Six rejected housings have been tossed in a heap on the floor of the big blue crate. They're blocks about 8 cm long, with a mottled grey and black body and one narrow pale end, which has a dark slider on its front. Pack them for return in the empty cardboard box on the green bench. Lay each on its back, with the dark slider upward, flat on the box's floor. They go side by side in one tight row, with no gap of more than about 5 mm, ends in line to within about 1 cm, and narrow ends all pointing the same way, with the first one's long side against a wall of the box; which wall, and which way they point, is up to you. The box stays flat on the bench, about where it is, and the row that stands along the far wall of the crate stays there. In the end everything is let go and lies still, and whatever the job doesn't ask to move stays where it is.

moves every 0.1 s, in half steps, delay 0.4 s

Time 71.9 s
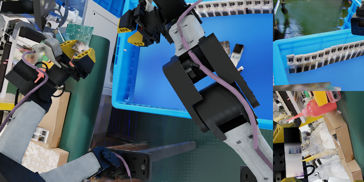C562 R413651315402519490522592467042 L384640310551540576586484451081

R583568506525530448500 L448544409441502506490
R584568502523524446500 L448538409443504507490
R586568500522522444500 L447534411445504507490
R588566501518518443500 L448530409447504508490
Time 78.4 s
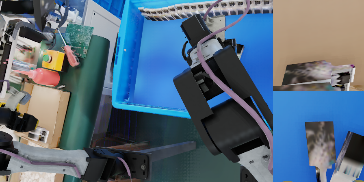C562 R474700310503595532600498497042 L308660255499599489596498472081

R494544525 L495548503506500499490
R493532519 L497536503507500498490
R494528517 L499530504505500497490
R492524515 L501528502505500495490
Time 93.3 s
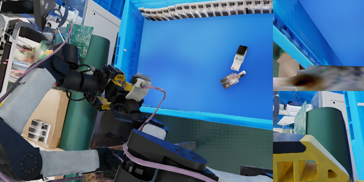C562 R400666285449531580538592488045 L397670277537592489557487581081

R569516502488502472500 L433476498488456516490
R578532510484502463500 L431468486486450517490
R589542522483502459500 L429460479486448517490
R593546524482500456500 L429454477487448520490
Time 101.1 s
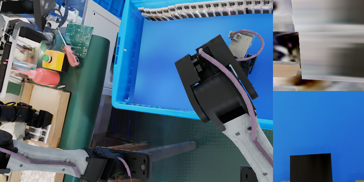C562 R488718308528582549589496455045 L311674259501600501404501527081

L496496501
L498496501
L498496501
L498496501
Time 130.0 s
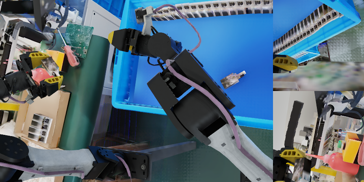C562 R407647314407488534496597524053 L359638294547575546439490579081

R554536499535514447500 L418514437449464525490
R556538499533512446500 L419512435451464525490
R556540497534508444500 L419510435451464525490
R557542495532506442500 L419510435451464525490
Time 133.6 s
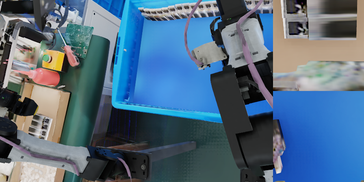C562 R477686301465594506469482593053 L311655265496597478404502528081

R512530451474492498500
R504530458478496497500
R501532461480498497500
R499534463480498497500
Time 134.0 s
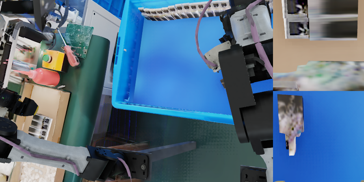C562 R483691299470595493453491588053 L312655265496597478404503528081

R500534465482498498500
R498534465484498498500
R498534465484498498500
R497530462484498498500
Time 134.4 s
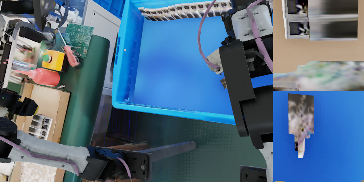C562 R484694298470595490451494587053 L312655265496597478404503528081

R498528458482498500500
R498524456482498500500
R500522459482498500500
R498522456482498500500
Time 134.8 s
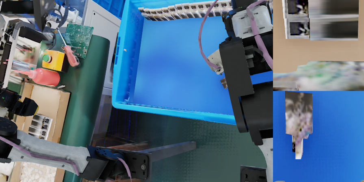C562 R484696298470595490451494587053 L312655265496597477404503528081

R498520458482498500500
R499518461482498498500
R497510470486498499500
R498502481492500500500
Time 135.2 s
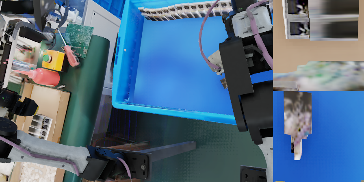C562 R484697298470595490451494587053 L312655265496597477404503528081

R500498490
R499498496
hold
R500496502
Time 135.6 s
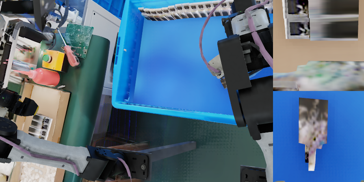C562 R484699294471594484450500587053 L312655265496597477404503528081

R499496504
R499496504
R499496504
R499496504
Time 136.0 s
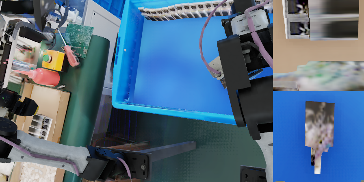C562 R484699293471594482450501587053 L312655265496597478404503528081

R499498504
R501498504
R501498504
R501498504
R501498504
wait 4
R493504502502510500500 L501508515515502497490
R485510503502518500500 L502516527528506494490
R477524494502524500500 L497528528538506495490
R466536488504526501500 L488534526546504499490
R463542483504520501500 L480542516538502503490
R464546487506512501500 L475548508529500507490
R471546499508508502500 L474548512519502509490
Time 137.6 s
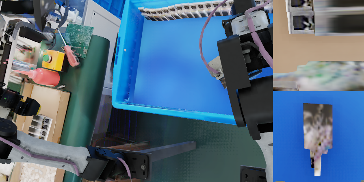C562 R483700292470594483454502589053 L314657266500599483404505529081

R479546501506506501500 L476544513512502509490
R486544499 L476534515510502511490
R487542495 L481530510506502508490
R487540493 L486528505505502505490
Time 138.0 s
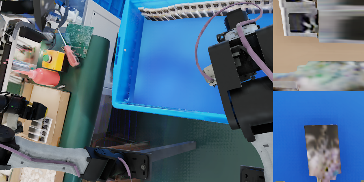C562 R479705289470594486461501592053 L314665265504600497404505528081

R488538491 L487524503
R488536489 L489522502
R490532489498498500500 L487516503
R491532486 L489512503
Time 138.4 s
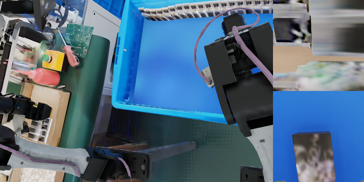C562 R477710289469594488463499593053 L314670265502600500404502528081

R491532486 L488510505
R493528488 L489510503
R494522490 L489510503
R496518491 L491510504
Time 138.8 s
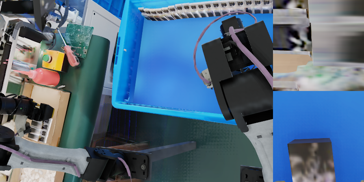C562 R476713289469594488463499593053 L314672265502600500404501528081

R497516489 L491510502
R497516489 L496508501
R497516487 L498508500
R498514489 L500508500
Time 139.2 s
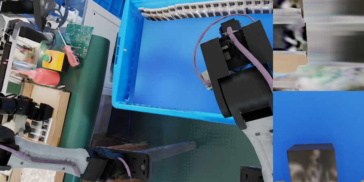C562 R475715288469594488462499592053 L313672265501600501404500528081

R499510494 L502506500
hold
hold
R500498500500500500460 L499500496
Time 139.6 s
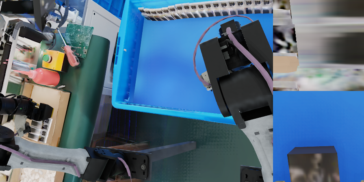C562 R475716287469594488462500592053 L312673266500600502404499529081

R500498500498500500460 L498500491499502498490
R500498500498500500475 L497502487
R500498500498500500487 L496506485499500498490
R500498500498500500487 L499504487
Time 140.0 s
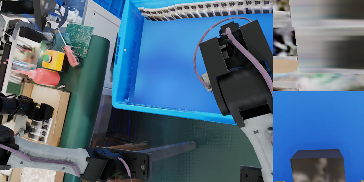C562 R475717287469594487462500592044 L312673265500600501404500529081

R500500498498500500487 L500506492
L501508496
L503508497
L503506497
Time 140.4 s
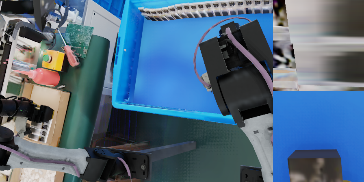C562 R475717287469594487462500593024 L311674264501600501404501529081

L501504496
hold
hold
R500490502 L500502498500500500514
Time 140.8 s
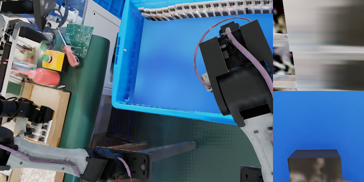C562 R475717287470594487462501593024 L311675263501600501404501529081

R501482502 L500502498500500502514
R503458503 L500500498500498502512
R504434507 L500496500
R499408512501510504490 L498478501
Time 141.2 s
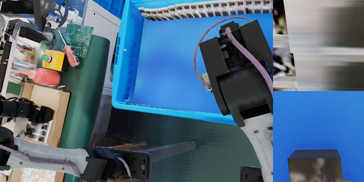C562 R475717287470594486462501593024 L312675263501600501404501529082

R494394515497520505490 L498462501
R476402507486532507490 L497434503
R459418498476540507490 L496408507
R443430490468546507490 L503394511504502501500
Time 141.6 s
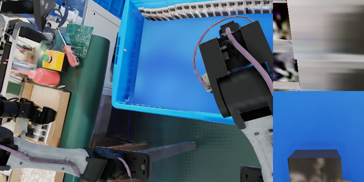C562 R475713285470594484462504593024 L312675263502600501404501529094

R428434485465546508490 L516390512506506499500
R419434485463548510490 L544404513508512494500
R419434487463550510490 L569422514511518488500
R420434489463550508490 L589440513512522484500
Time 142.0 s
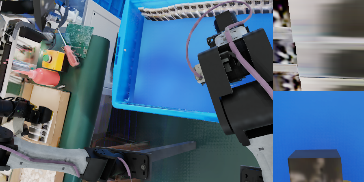C562 R472702287466592482475509596024 L311670263502600501404502529094

R420436489461550507490 L603452515514526485500
R420436491461550507490 L612462513512526482500
R421438493461552507490 L612464515514526483500
R422440491461552507490 L605464515516526483500
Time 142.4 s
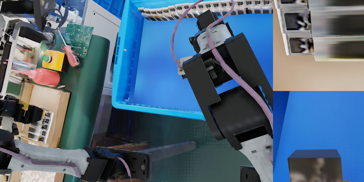C562 R460695285459587474495526596024 L314659264504600504405503533094

R421440493461552507490 L605466515516526483500
R418440497461550507490 L605466515516526483500
R417436503465550508490 L607466516514526483500
R416436508468550507490 L610466514515524481500
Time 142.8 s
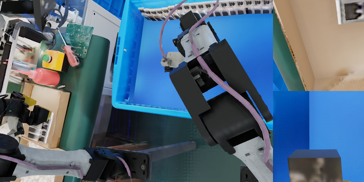C562 R448689283451581468516544588024 L329656265513599507411509544094

R416436508469550507490 L608468512515524481500
R410430513471552509490 L609468510515522481500
R409426517475552510490 L611468510515522481500
R406422523476554513490 L611468510515522479500
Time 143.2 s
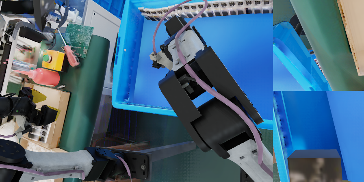C562 R437684279444574464536561570024 L344653267522597511418512556094

R408424521476554513490 L611468508515522479500
R409426519476554513490 L610468506513522479500
R409428517476554513490 L612468506513522479500
R405422518485548519490 L610468506514520477500
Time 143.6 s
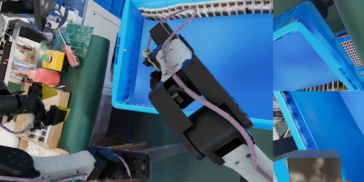C562 R426680277437569464552571546024 L358651269531594513426515566094

R403416520492542523490 L608468503512518476500
R426424525503532521490 L580474501509512481500
R440428527513522524490 L574478499506510485500
R454434528519514523490 L568482498503508486500
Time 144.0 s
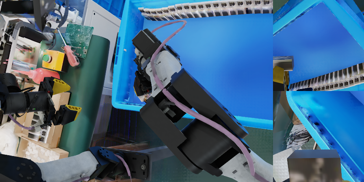C562 R414676276430564470562576519024 L373648270541590514437516576094

R462440528522510522490 L564484497503508488500
R471444526522506518490 L554492499502504490500
R479448526523506516490 L544498498502500492500
R483452527521506515490 L537504501501498494500
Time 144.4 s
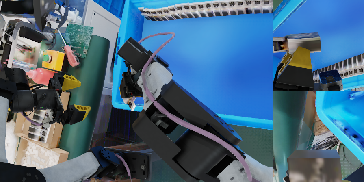C562 R404671274424559474560580505024 L384646271548587513446517582094

R483452527523506516490 L530504505503498497500
R486452525521504513490 L523502508505498497500
R486454523521504513490 L521504507507498498500
R487456520520502513490 L519504507507498498500
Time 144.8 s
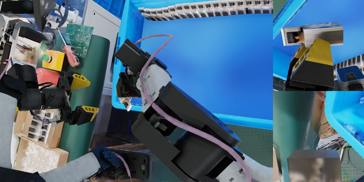C562 R402670275422558475558581505024 L391647270551585510451519585094

R490468516516502510490 L519500507507498498500
R494486509509500506490 L517496508507498498500
R497500503 L517496508507500498500
R500506500 L515494506505500497500
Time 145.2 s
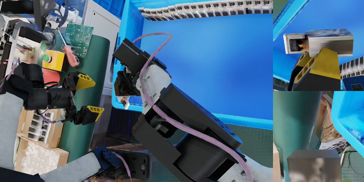C562 R401667276420556479556582507024 L393650270551585510451520585094

R502508499 L514492503
R502508499 L512490503505498497500
R502508499 L512490501503498497500
R500506498 L512488501
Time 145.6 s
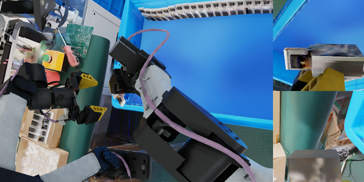C562 R400663278418554483553584511024 L394652271551585510452518586094

R500506498 L512488501
R500506500 L512490501
R500506498 L508492500
R500506498 L506496499
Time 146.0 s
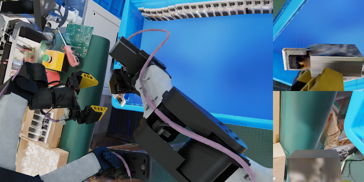C562 R400663278418554483553584512024 L394652271551586511452518586094

R500506498
R500506500
R500504500
R500504500
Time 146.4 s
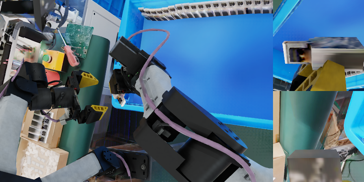C562 R400663278418554483553584512024 L396650272551585512452517586094

R500504500
R500504498
hold
hold
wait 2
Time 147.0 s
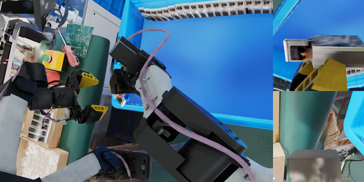C562 R400663278418554483553584512024 L396650272552585512452517586094

L503504505503498497500
L508510510505498495500
L515522516506496493500
L517532523508496494500
L519538523507496496500
L519540525506496499500
L517540525506496499500
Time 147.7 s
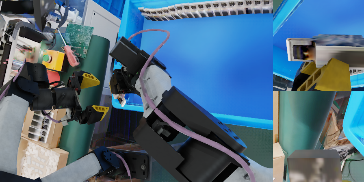C562 R400664278418554483553584512024 L397651271553584512452519586094

L514536526506496501500
L508528525506494501500
L507524522506496501500
L506522520
